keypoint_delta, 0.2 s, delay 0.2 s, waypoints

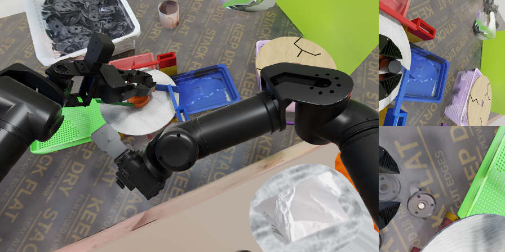R -163 691 204, -31 90 29, 69 0 73, 41. L -110 569 410, 69 57 44, 53 0 -85, 21. Camera 705, 0 90 44, 100 0 0

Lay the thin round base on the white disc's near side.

R501502500531501529474501469 L500500500490501518512501482
